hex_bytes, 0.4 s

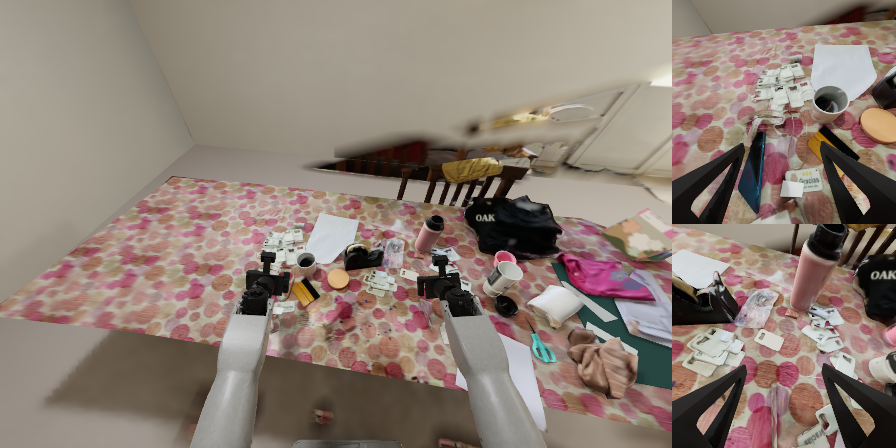R 347 737 438, 6 64 77, 99 -12 3, 89. L -217 722 442, -5 61 79, 99 12 -2, 89. Base. Camera 882, 1 72 69, 100 -1 0

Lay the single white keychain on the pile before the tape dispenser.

80080080080080080002E8008008008008008000238E5869800
